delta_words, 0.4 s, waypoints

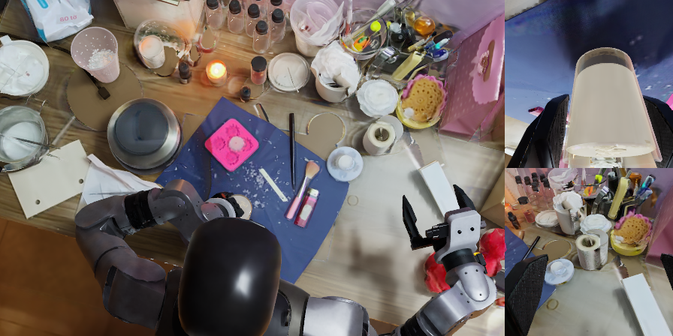R 292 1051 207, -22 28 93, 97 5 22, 82. L -25 1200 208, 37 89 27, -57 -1 82, 50. Camera 1233, 0 97 24, 100 0 0

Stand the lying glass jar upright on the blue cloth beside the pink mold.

R right 0 L down 3 near 3 tipnear 1 close 38
